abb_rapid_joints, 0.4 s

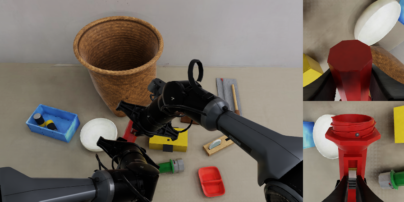R joints 38 111 -83 24 45 36, 342 19 155, 18 47 -87, -21 -84 -50, 8. L joints -63 110 -65 59 58 108, 314 50 112, 69 25 -68, 19 84 50, 34. Camera -15 -27 723, 63 1 -78, 2 -100 0
T_ROB_R: MoveAbsJ [37.7,110.7,-82.6,24.1,45.0,35.7], vmax, fine, tool0;
T_ROB_R: g_MoveTo 7.8;
T_ROB_L: MoveAbsJ [-62.6,110.1,-65.3,59.4,57.9,107.6], vmax, fine, tool0;
T_ROB_L: g_MoveTo 33.9;

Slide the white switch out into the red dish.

T_ROB_R: MoveAbsJ [39.2,109.9,-81.1,25.3,46.0,35.6], vmax, fine, tool0;
T_ROB_R: g_MoveTo 4.4;
T_ROB_L: MoveAbsJ [-62.4,110.1,-65.5,60.0,57.3,107.8], vmax, fine, tool0;
T_ROB_L: g_MoveTo 0.0;
